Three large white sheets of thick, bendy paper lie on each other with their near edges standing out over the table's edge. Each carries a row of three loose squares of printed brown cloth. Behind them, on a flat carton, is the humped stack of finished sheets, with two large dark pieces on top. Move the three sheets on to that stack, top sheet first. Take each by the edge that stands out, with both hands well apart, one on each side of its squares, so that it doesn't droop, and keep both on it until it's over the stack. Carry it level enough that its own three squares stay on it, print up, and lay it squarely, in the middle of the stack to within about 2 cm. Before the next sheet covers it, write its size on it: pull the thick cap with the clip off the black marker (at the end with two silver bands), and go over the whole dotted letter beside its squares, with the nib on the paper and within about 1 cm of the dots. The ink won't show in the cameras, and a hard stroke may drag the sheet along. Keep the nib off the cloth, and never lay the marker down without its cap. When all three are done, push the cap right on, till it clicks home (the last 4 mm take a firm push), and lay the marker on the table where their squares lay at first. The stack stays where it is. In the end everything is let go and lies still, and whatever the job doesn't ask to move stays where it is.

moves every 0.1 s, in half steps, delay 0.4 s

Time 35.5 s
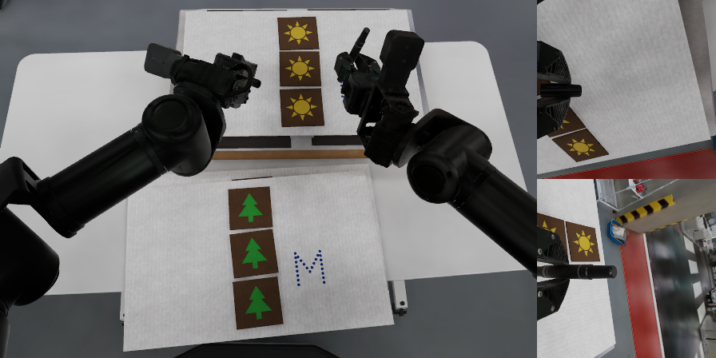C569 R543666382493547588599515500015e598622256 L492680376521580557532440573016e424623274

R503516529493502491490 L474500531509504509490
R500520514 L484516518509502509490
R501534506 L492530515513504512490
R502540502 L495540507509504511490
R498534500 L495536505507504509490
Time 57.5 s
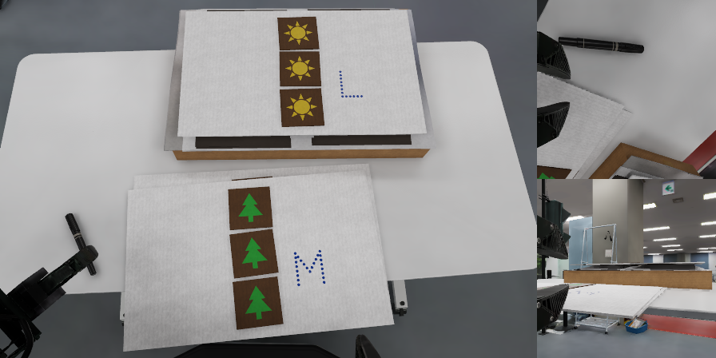C569 R544702252469500595500600500032e605630177 L421692287521577560575448541029e366583200

L545502447514500471500
L526514449504500480500
L528512451506500481500
L538504450513500473500
L530512449506500481500
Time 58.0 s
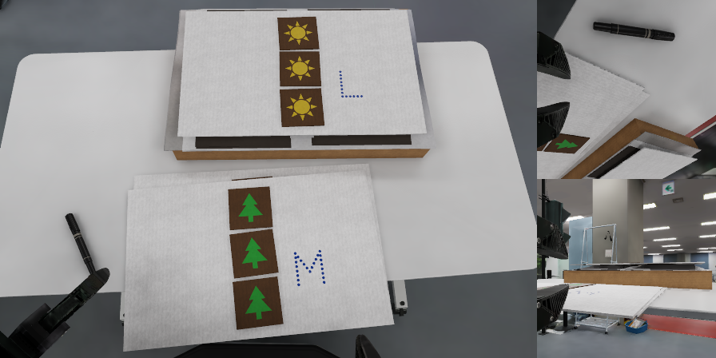C569 R544702252469500595500600500032e605630177 L430691277536562569561428533029e366583200

L528514451506500481500
L539510448514500471500
L530516453506502481500
L532520454506502483500
L536518452513500473500
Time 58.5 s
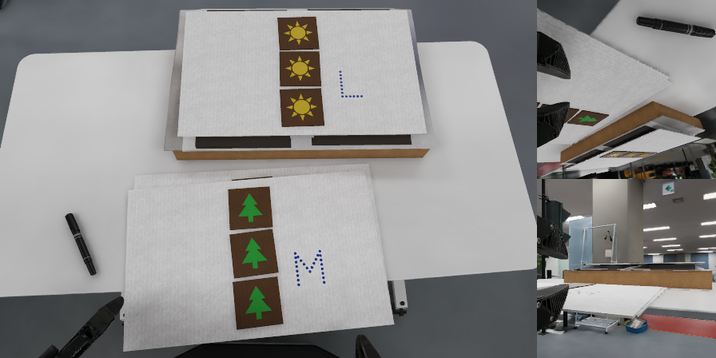C569 R544702252469500595500600500032e605630177 L438692266547547575546414524029e366591205

L534520456506502481500
L529522461506502483500
L528518465513500479500
L531524463510502481500
L517516480505502491500
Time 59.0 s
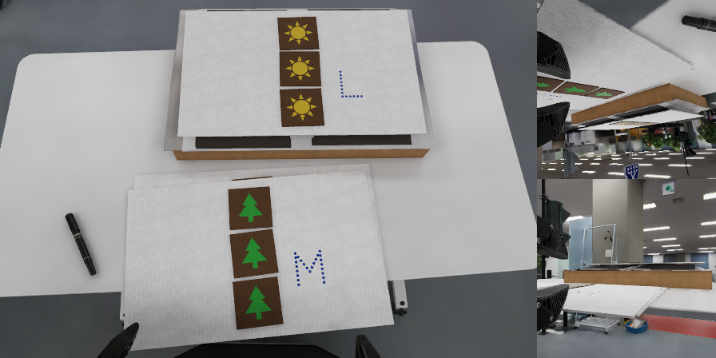C569 R544702252469500595500600500032e605630177 L446694256556527579526404514029e369609217

L512514485503500490500
L512512485505500489500
L514516484505500491500
L510514487503500492500
L509510489503500492500
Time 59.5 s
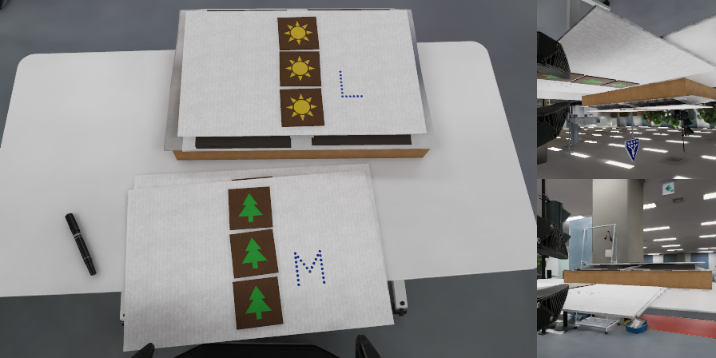C569 R544702252469500595500600500032e605630177 L452698248559512580512401506029e375623219

L507508491503500494500
L507510491503500494500
L507510491503500494500e510516483
L505508493502500496500e506512481
L500504496
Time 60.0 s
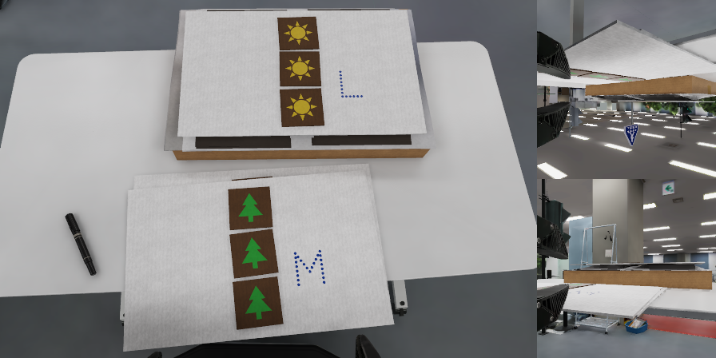C569 R544702252469500595500600500032e605630177 L455701245560504580503400502029e379630218

hold
hold
hold
R498514500 L500514502
R498528500 L500530502
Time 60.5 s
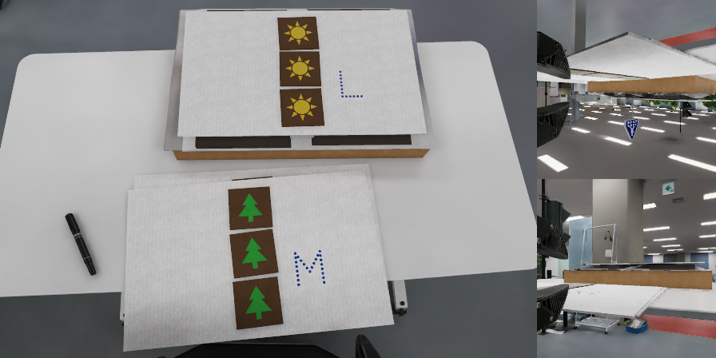C569 R544702252469500595500600500032e605630177 L456702243560501580500400501029e381633216

R498540504500500500495 L498544504
R498544504500500500495 L498544504
R498538504 L498538504
R498522504 L500524502e508510483
R499514510 L499516508500500500493e502504484
R498514514 L494514513500498500493
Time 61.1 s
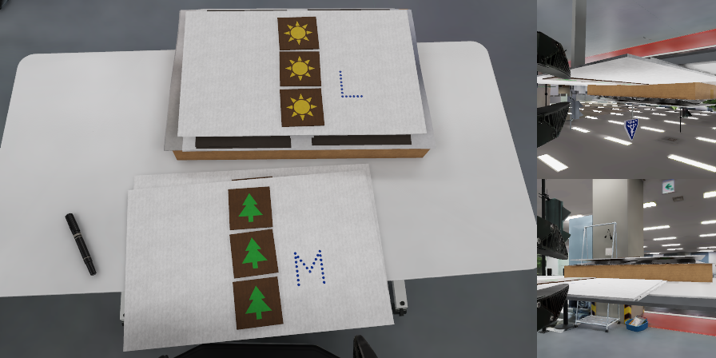C569 R544708252469500595500600500030e602633177 L456708244560500580500400500029e384636216

R498512516 L494514517500500500494
R497508512 L497510512
R497504512500500500493 L496506514
R496504514500500500493 L498504516
R498502516500500500494 L498502520
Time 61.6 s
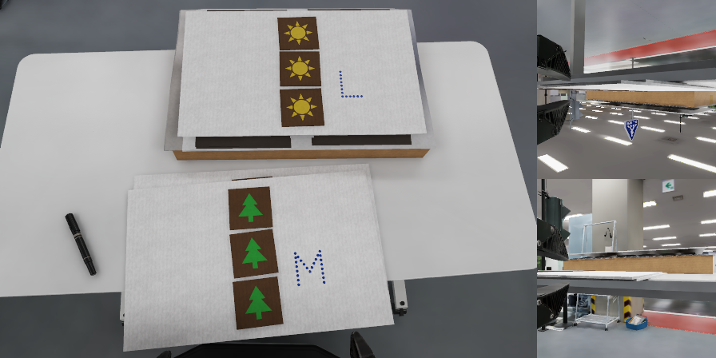C569 R544714254469500595500600500028e599637179 L456713245560500580499400500024e386639214

R498502516 L498502518
R499500510500500500479 L497502512500500502477e497496494
R499500506502500500479 L497502506500500502477e497496492
R500500504500500500487 L494500501500498500485
hold
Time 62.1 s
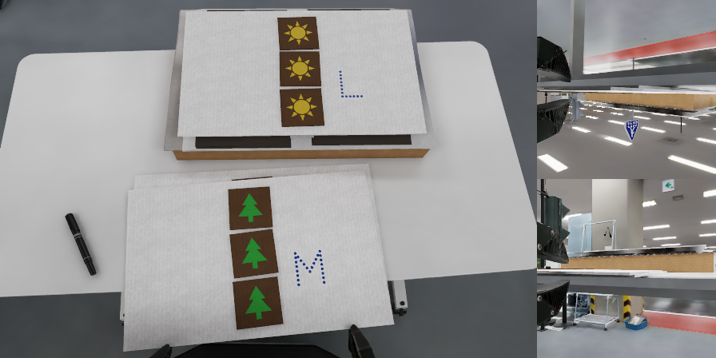C569 R543715257469500595500600500021e598639180 L456715248561500580499400501023e386639215

hold
hold
hold
hold
hold
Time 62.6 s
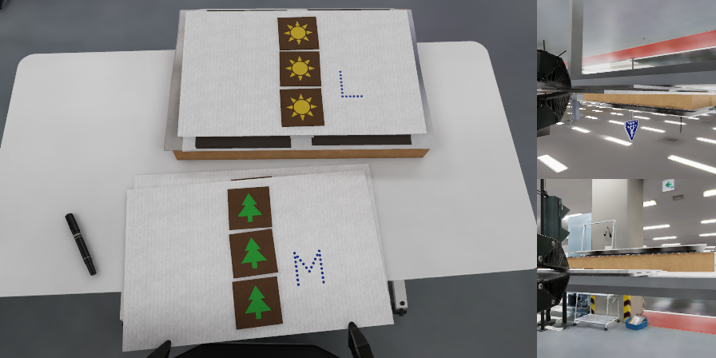C569 R543715258469500595500600500003e598639180 L456715250560500580499400500003e386638214

hold
R500476500 L500478500
R500454500 L500456500
R502424498 L500424500
R502404498 L502402500
R505398509 L504396513
R507402521 L505400525
R511426540e531460508 L509424545e468444494
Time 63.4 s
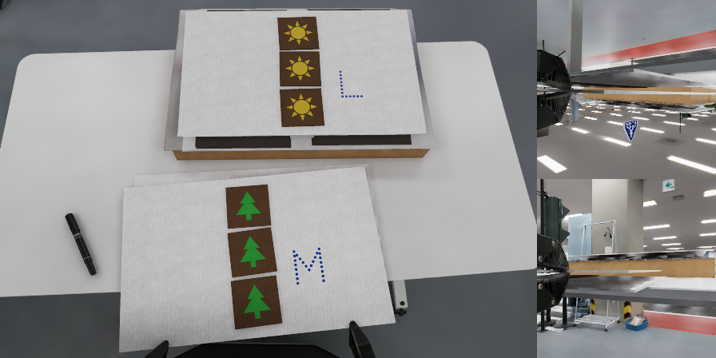C569 R543709258469501595500600499003e601635180 L455709249560501580500400501003e382634214

R514450552502502500498e521476511 L511450560e480460498
R517460558 L514458568502502500497
R510474535 L509472543
R509486541 L508484547
R514496554 L513494562
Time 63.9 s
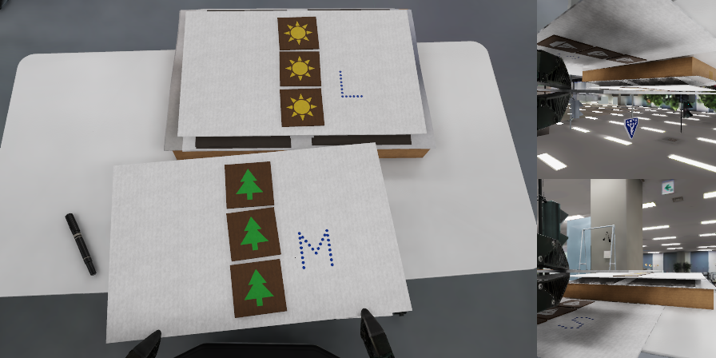C569 R544688264469501595500600499003e612623181 L457688255561501580500400502003e373619214

R517490573504502500498 L515488578
R510490548 L510490554
R512494548 L512492554504502499497
R515500558 L514498564
R518492571502502498498 L517490579
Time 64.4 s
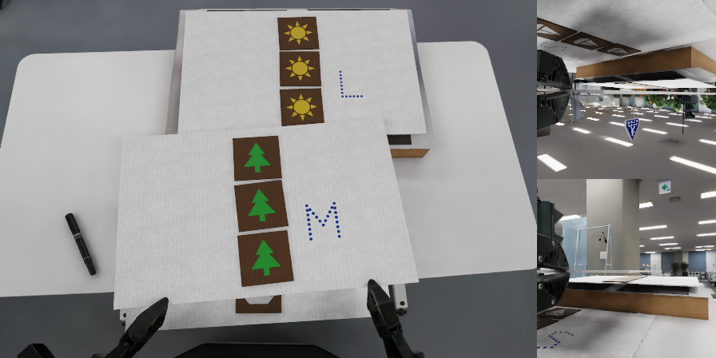C569 R547684276470501595500600499003e615621185 L460684269562502579500400502003e371615216

R513492546e497510508 L512490554
R513494546 L512492554
R515500556502502500498 L512496564
R518494571 L517490579504502500497
R510494548 L510492554
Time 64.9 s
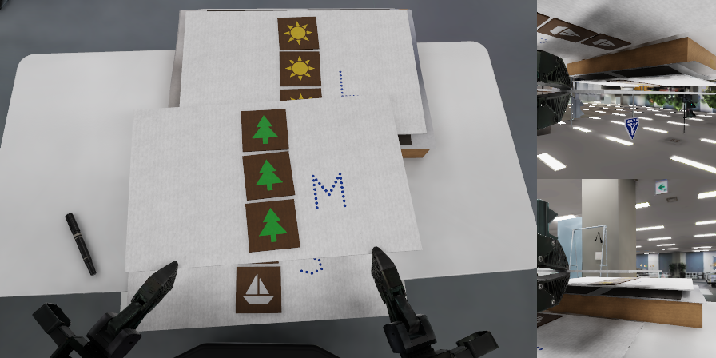C569 R550683290471501596500600499003e615623190 L463684283562501578500400501003e372616221

R510494548 L510492554e505508507
R513498556500502500498 L512496564e509512511
R518492571 L517490579502502498497
R510494548 L512492554
R512492548 L512490554
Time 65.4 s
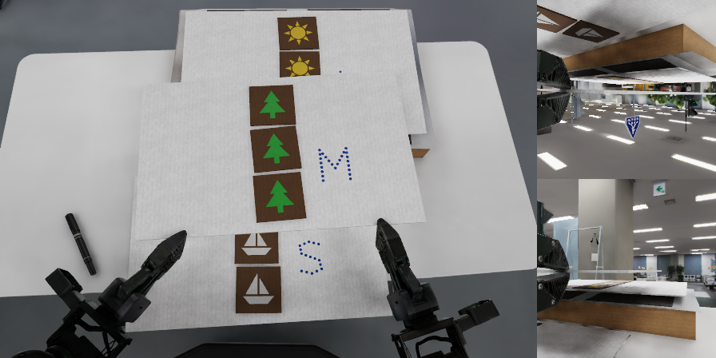C569 R553683302472500596500600500003e614626194 L466683297563501578500400501003e374618226

R513498558500502500498 L512496564
R518492571e483526520 L517488579
R510492548e487520510 L512490554
R513492546504504500498 L512490554504502500497
R513498556 L514494564
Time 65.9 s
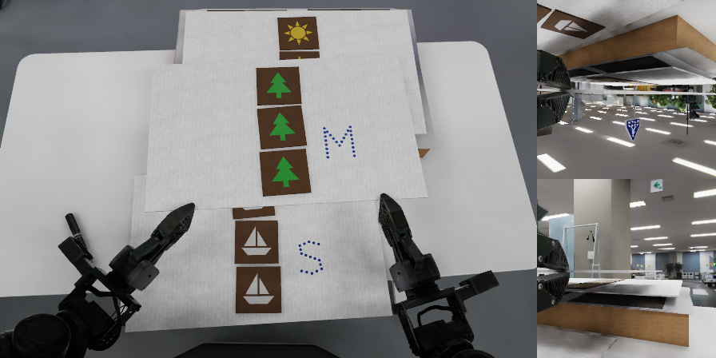C569 R557683315473501596500600499003e613629199 L469684311564501577500400502003e376621230

R518494571 L517488577
R512494548 L512490552e516516516
R510492548 L512492554502502500497e518516516
R511498558 L512496564
R516494570502502500498 L515490576
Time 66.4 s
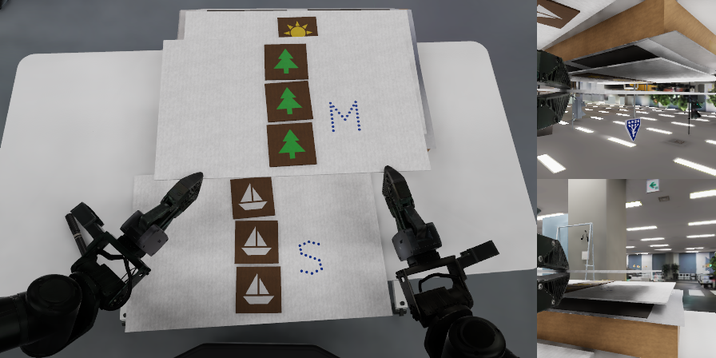C569 R560683329475501597500600499003e610634204 L472683326565501576500400501003e380624237

R510494548 L510490554
R509500541 L510498550502502500497
R509510543498502500498 L512506550
R511508546 L510504552
R508504537 L509502543
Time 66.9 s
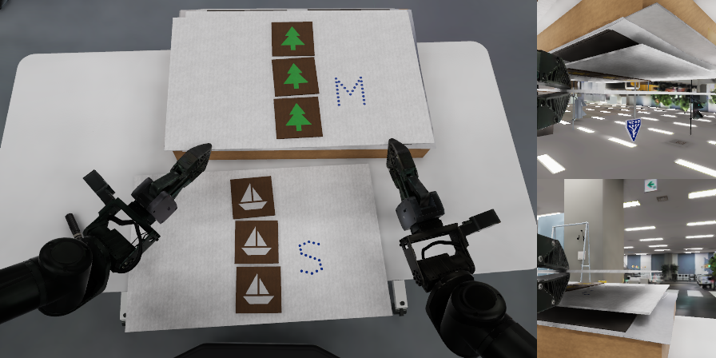C569 R563683342475501597500600500003e608637211 L475683339565501576500400502003e385627243

R507504527 L506500533
R502510516498500500498e485512508 L504504521498500500497
R501518508e486512502 L501510512
R501518504498502502498 L501512508498500500497
R502516502 L501512508
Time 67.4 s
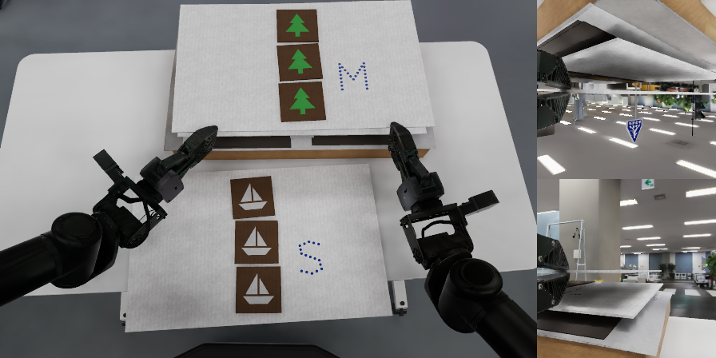C569 R566684353477501597501600499003e604640218 L477685351566501575500400501003e392630249

R500514504496500500498 L501512508498500500497
R500516504 L503512506496500501497
R500512504498500502498 L501510506e506510497
R500508502 L501502504e505510495
hold
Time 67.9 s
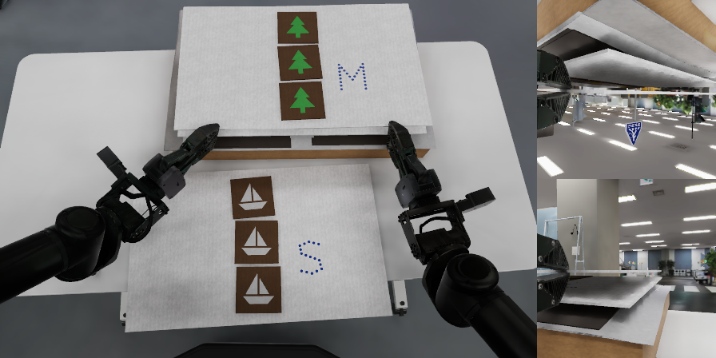C569 R566688354477503597500600497003e602642219 L478688353566503575499400504003e395631251

hold
hold
hold
hold
hold
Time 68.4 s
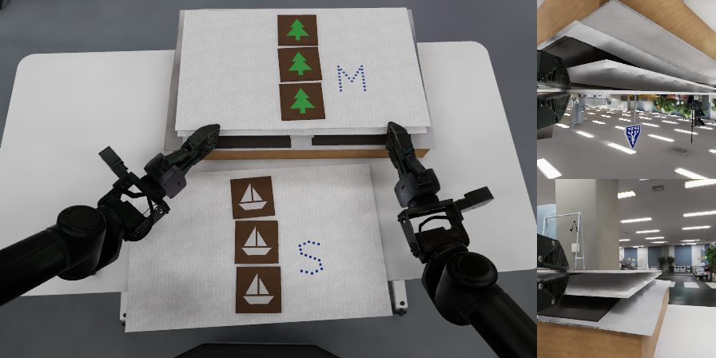C569 R566690355477505597500600495003e601642220 L478690354566504575500400505003e396632250

hold
R500500500500500500514 L500500502500500500514
R500500500500500500508 L500500500500500500507
R500500500500500500506 L500500500500500500505
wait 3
R513502490 L485502490
R529504479 L470504480
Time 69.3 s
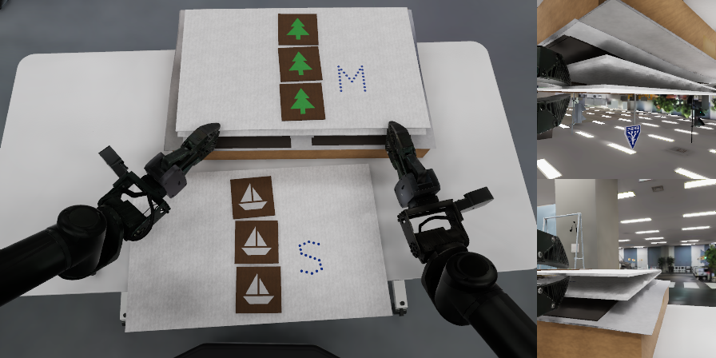C569 R566690355477505597500600495010e601642220 L478690354566504575500400505010e395632250

R545506459 L456506460
R549504448 L456506444
R533506458 L469508456
R515496462499500488500 L466506462492500513500
R505480458504500480500 L455500458486500529500
R499478456505498476509 L443494455484500534507
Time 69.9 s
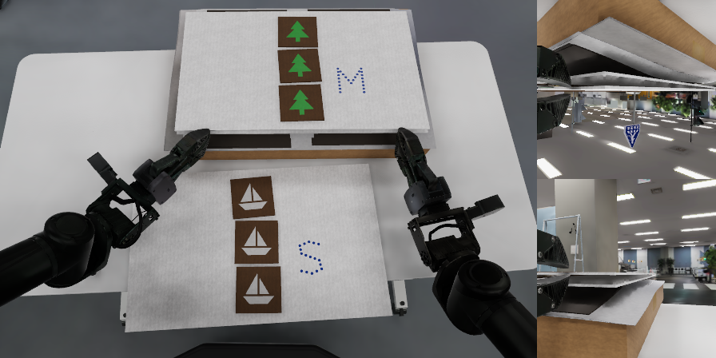C569 R572690350477504597499600496010e604640216 L472690349566504575500400505010e391630247

R495482457505498476509 L447488455484500532507
R487482462505500476510 L449490457486500533509
R480484463505500476506 L449492457486500533506
R470484466505500478506 L449494457486500533507
R467486470505500478500e497502477 L447494459486500533505
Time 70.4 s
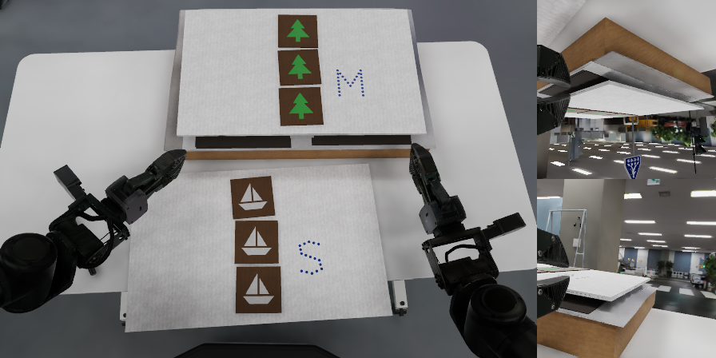C569 R575686340478504597514599499014e610634209 L459692338563526574521403516012e379619238

R457486475505498478505 L446496461486498533507
R457488477505500478500 L446498463486498533505
R450486478505500478505 L446500463484500532506
R448488480505500478500 L444502465486500533500
R448486482505500478505 L445502469486500533505
